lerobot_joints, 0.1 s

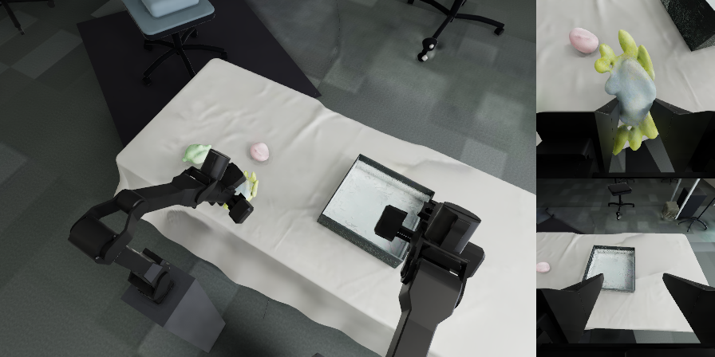R joints 0 70 73 -44 0 0, 353 -256 324, 75 -1 -67, -1 -100 0, 86. L joints -3 84 36 -8 10 16, 329 202 89, 53 -21 -82, -37 -93 0, 33. Camera -52 -110 996, 45 25 -86, 49 -87 0
{"right_j1.pos": -0.5, "right_j2.pos": 70.3, "right_j3.pos": 72.8, "right_j4.pos": -44.1, "right_j5.pos": -0.1, "right_j6.pos": -0.4, "right_grip.pos": 100, "left_j1.pos": -3.0, "left_j2.pos": 83.9, "left_j3.pos": 35.9, "left_j4.pos": -8.5, "left_j5.pos": 10.5, "left_j6.pos": 15.8, "left_grip.pos": 38}

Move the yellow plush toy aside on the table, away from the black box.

{"right_j1.pos": -0.5, "right_j2.pos": 70.3, "right_j3.pos": 72.8, "right_j4.pos": -44.1, "right_j5.pos": -0.1, "right_j6.pos": -0.4, "right_grip.pos": 100, "left_j1.pos": -2.9, "left_j2.pos": 81.7, "left_j3.pos": 38.1, "left_j4.pos": -12.6, "left_j5.pos": 10.5, "left_j6.pos": 15.8, "left_grip.pos": 31}
